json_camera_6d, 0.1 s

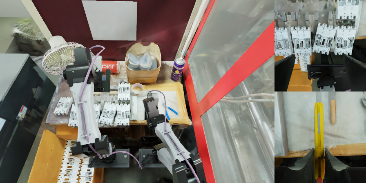R 78 139 903, 1 -16 99, 100 2 0, 19. L -187 -9 702, 0 5 100, 100 1 0, 87. Camera 921, 2 -49 -87
{"right": {"position": [0.078, 0.139, 0.903], "rotation": [0.022, -0.987, -0.161, 1.000, 0.022, -0.003], "gripper": 0.019}, "left": {"position": [-0.187, -0.009, 0.702], "rotation": [0.010, -0.999, 0.049, 1.000, 0.010, -0.001], "gripper": 0.087}}

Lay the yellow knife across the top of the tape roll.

{"right": {"position": [0.077, 0.126, 0.895], "rotation": [0.032, -0.978, -0.205, 0.999, 0.031, 0.010], "gripper": 0.016}, "left": {"position": [-0.187, -0.009, 0.702], "rotation": [0.010, -0.999, 0.048, 1.000, 0.010, -0.001], "gripper": 0.087}}
